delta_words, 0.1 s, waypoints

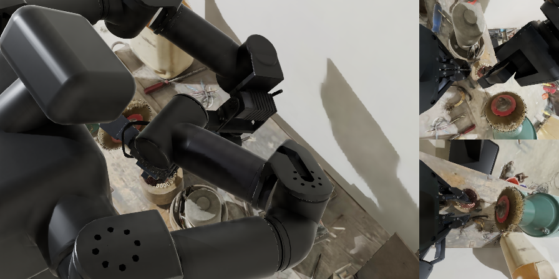R -107 1072 579, 0 89 45, 62 -35 70, 35. L -42 1090 573, -51 86 -8, -27 -7 96, 0. Camera 1200, 0 86 51, 100 0 0

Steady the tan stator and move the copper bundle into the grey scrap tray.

R right 2 down 7 near 1 ccw 1 close 1 L left 4 down 5 tipaway 0
